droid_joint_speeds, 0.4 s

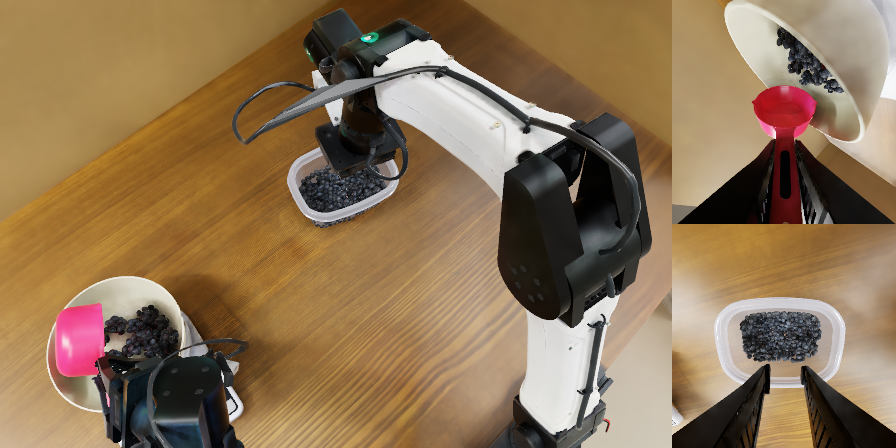R joints -10 116 96 -62 0 7, 417 -325 115, 16 -3 -99, -28 -96 -2, 28. L joints -41 97 47 15 -50 106, 390 78 154, 90 22 -37, -43 61 -66, 19. Camera 145 -44 745, 32 -29 -90, -68 -74 0

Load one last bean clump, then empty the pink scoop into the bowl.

[0.00, 0.00, 0.00, 0.00, 0.00, 0.00, 0.69, 0.00, 0.00, 0.00, 0.01, 0.00, 0.00, 1.00]
